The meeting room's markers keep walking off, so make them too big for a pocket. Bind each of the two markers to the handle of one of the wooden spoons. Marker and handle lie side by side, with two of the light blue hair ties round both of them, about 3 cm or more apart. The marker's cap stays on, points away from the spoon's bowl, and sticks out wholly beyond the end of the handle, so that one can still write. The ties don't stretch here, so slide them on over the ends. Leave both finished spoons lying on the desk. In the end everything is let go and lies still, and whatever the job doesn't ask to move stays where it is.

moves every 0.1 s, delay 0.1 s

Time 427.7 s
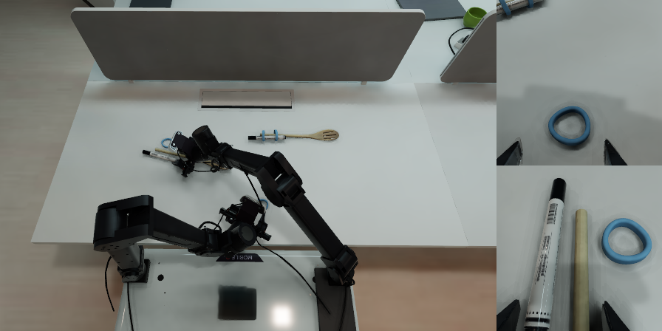C561 R434738388419555521526501597052 L507727334544548575586501449054

R497505499
R498505499
R499503499
R499503498500499500491
R500503498500499500491
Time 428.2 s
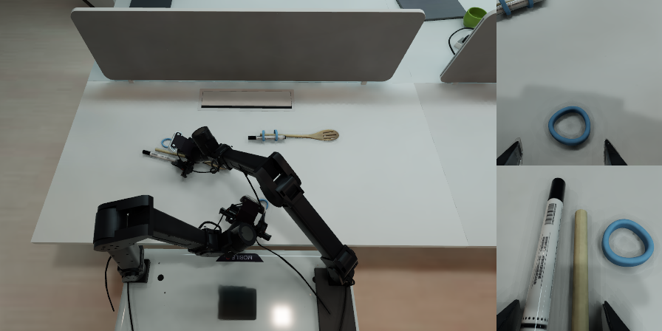C561 R433739388419554522526500597051 L507727334544548575586501449054

R500503499499499499484
R501503500499499499488
R502503502499499499483
R502503502499499499488
R502503500499499499493
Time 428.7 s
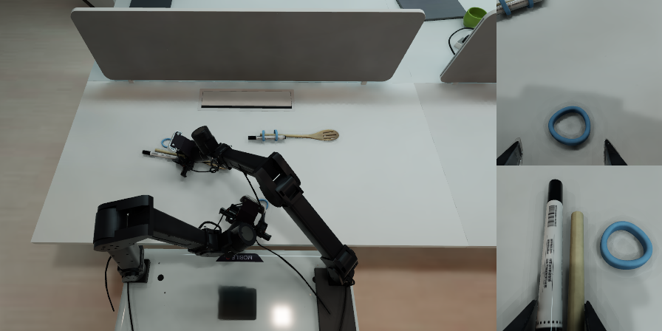C561 R432739389419554522526500597027 L507727334544548575586501449054

R502503499
R502503499
R502503499
R502503499
R502503499
R501503499
R501503499
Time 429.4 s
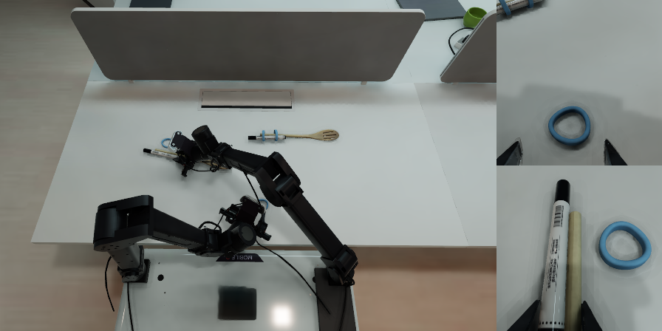C561 R433739389419554521525501597025 L507727334544548575586501449054

R501502499
R501502499
R501502499
R501502499
R501502499
R501502499
R501502499
R501502500
R501502500
R501502499
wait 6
R500501500500500500485
R500500500500501500485
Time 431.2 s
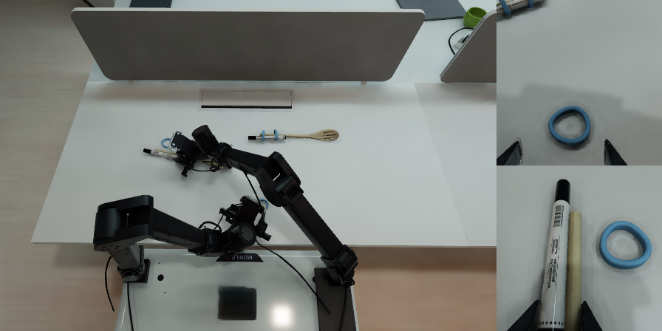C561 R433739389419554521525500597025 L507727334544548575586501449054

R500498500500500500476 L506509510
R500496500500500500476 L512517520
R507486499500500500476 L515523523
R514475498 L516522520
R521467500501499501490 L512518515
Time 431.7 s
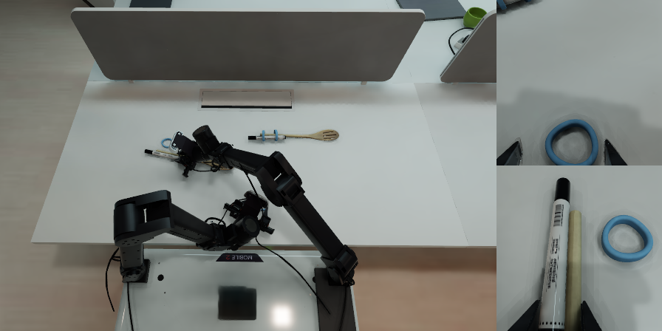C561 R435739388420557520525502597025 L510734341543549576587502450054

R523459502503498504490 L509515510
R515458504505497506490 L507510506
R514456503506496507490 L504507502
R518458500505495507490 L503505501
R522456499505495507490 L502505500
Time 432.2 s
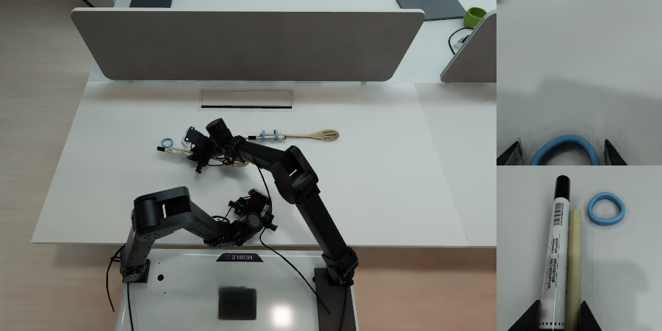C561 R448731386422560518525505597025 L513739345544549576586501449054

R512463503506497507490 L501504500
R512464503506496506490 L501503500
R516463500506495506490 L500504500
R522457500506495506490 L500504500
R526457503506496506490 L500505500500500501495
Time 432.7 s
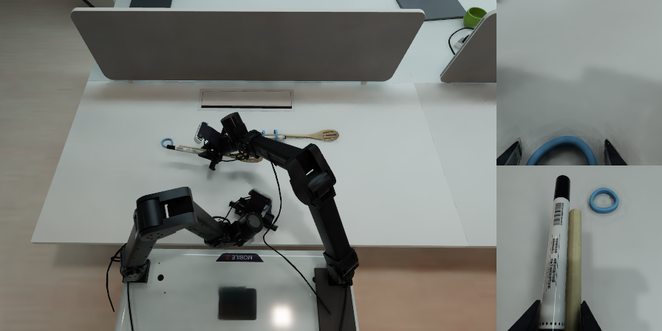C561 R460723385421560515522505597025 L513740345544548576586500449054

R526462500505495506490 L500505499500500501495
R520468499505495506490 L499504499
R522471499506495506490 L498504499499500502480
R526473499506494506490 L498504499499500502480
R515476500506495506490 L498504499500500502489
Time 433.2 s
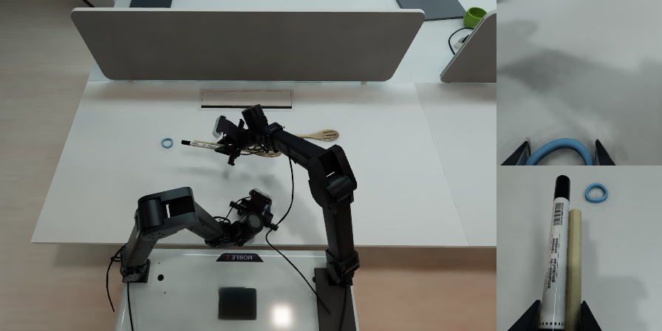C561 R475715384420559512519506598025 L514740345545547576586500449042

R516479502506495505490 L498503499500500502460
R520481499506494505490 L498502500500500501460
R529480499506494506490 L498490500499500501460
R530480501506494506490 L498478499
R522481500506494505490 L489471506499499495490
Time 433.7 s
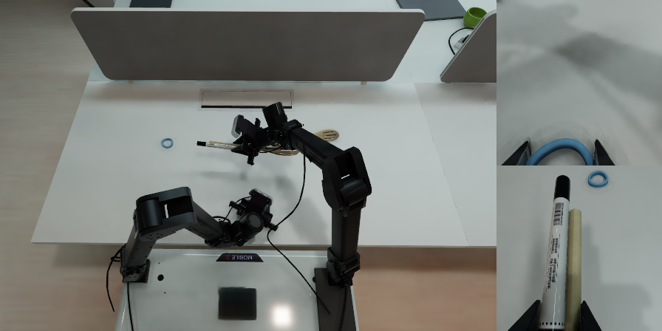C561 R489713382419558509515506599025 L513739345543549576586502449041

R516482500506494505490 L481470513498497488490
R513483500506495505490 L475471517497496484490
R506484501506495505490 L487476511499498486490
R505484502506496505490 L489475511499498485490
R505483502506495505490 L484473513498498484490
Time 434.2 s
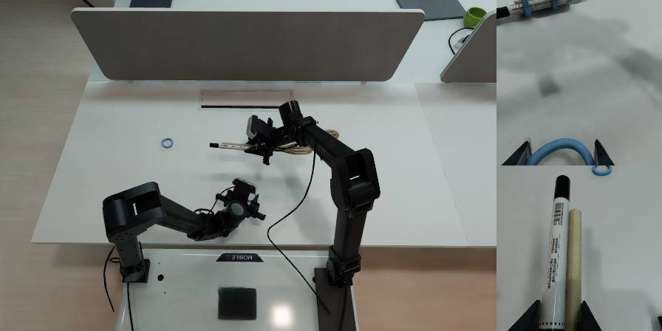C561 R499712381419558506512506599025 L503730349546548575588490453041

R507483503506495506490 L478468519498496482490
R505483504506495505490 L478469519497496480490
R502483504506495505490 L478472519497496479490
R499484504506495505490 L483476516498497482490
R500486504506495505490 L484478518498497480490
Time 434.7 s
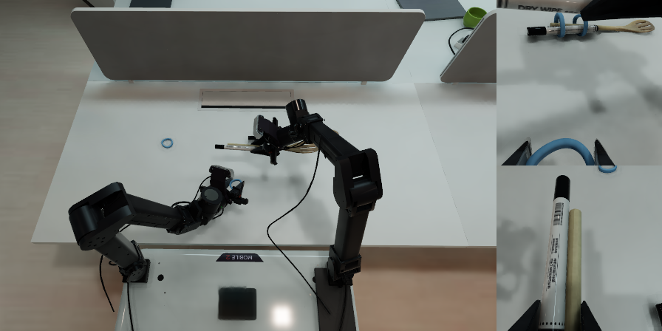C561 R503711380418558503508506600025 L490722357550542576586468461041

R501487505506495505490 L481478522497496478490
R502486505505495506490 L478478525497495475490
R502487504505495505490 L479478525497495474490
R499487504505496505490 L479478525497496474490
R495487505506497505490 L479478526498496475490
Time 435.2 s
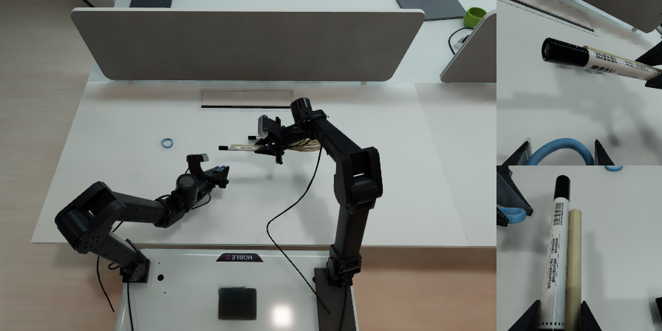C561 R506711380418557499503506600025 L478717367553533578576440474041

R494487506506498505490 L479479525498496475490
R494487506505498505490 L480480523498496476490
R494487506505498505490 L488482515500498483490
R494487506506498505490 L493481514500498483490
R495490505505498504490 L495481516500498481490
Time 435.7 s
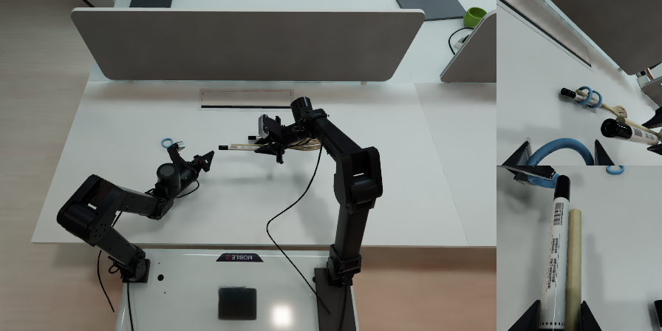C561 R506709380417556499502505600025 L468714377554524581556419486041

R497493503503499503490 L496482514501497484490
R499496501 L501482511501497484490
R499498500 L504482511500496482490
R500499500 L507483510500495480490
L508483507500495480490
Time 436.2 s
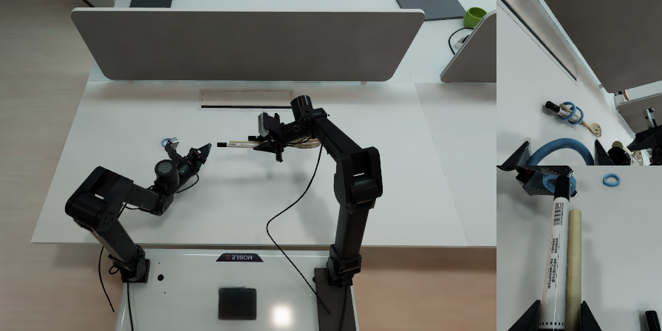C561 R505708381416554500501502600025 L467712382553517583537407495041

L507484504501497485490
L506483504501497485490
L507485504501496483490
L508485504500495480490
L507484504500494479490
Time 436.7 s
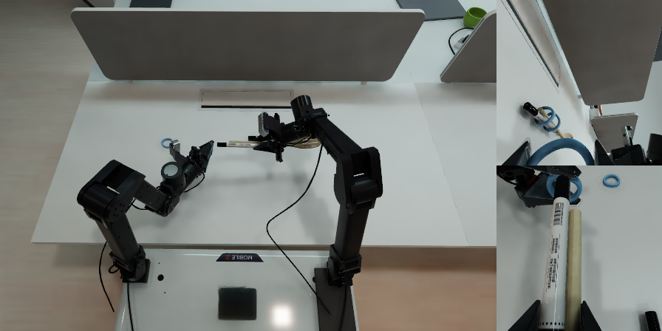C561 R505707381415553500501501600025 L470711384551510586516401502041

L504484504501496485490
L501486503503498492490
L500487502504499496490
L500488501504500497490
L501488501504500497490
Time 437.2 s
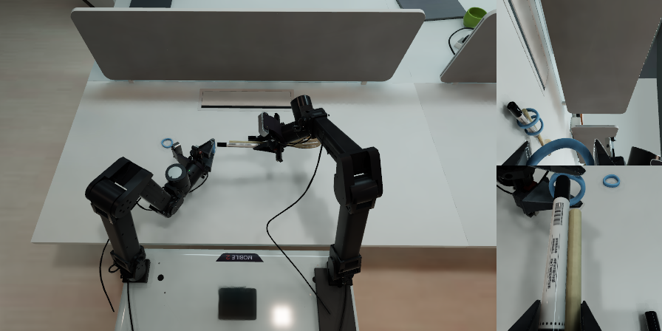C561 R505707381415553500501501600025 L471710385547506588503400505041

L501488501504500497490
L501490501503500498490
L501495500
L500497500
L500498500
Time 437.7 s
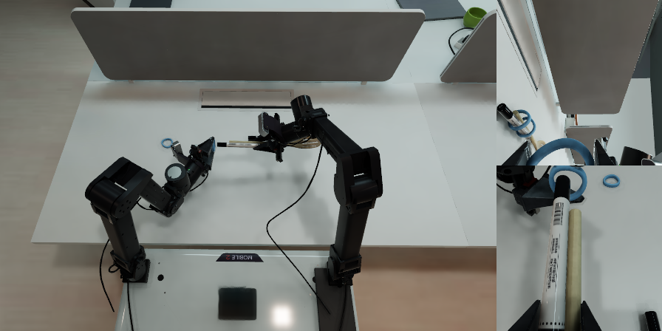C561 R505707381415553500501501600025 L472708385547503588501400503041

hold
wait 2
L507497500
L513495499
L522498500
L527503502
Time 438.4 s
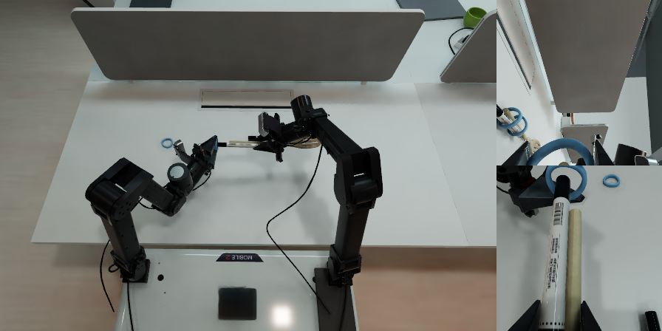C561 R505707381415553500501501600025 L475705385548500588499400501041

L523507503
L517508503
L517507502498498502490
L521507500499497502490
L529507499499494502490
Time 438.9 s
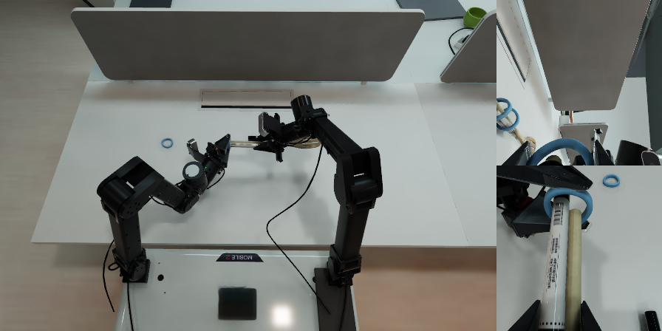C561 R505707381415553500501501600025 L486705386547500588499400501041

L533507500499491502490
L525507500498492502490
L517508500498494502490
L516507501499495502490
L513507500499497502490
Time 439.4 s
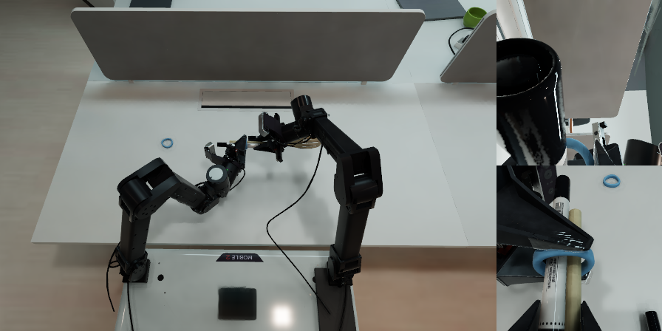C561 R505707381415553500501502600025 L498706385538500592499400501041

L508506500499499503490
L502506501499499503517
L501507501499499503517
L500507497499500502515
L499506494
